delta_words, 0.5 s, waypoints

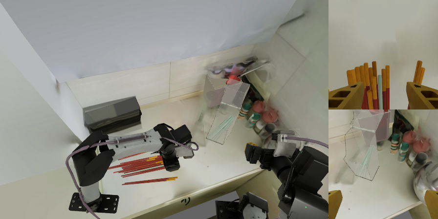R 353 595 253, 5 54 84, 100 1 -6, 94. L 40 816 278, 18 98 -4, 21 -7 -98, 47. Camera 875, 0 83 56, 100 0 0

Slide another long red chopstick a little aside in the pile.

R right 0 L right 7 down 6 away 3 tipnear 1 cw 1
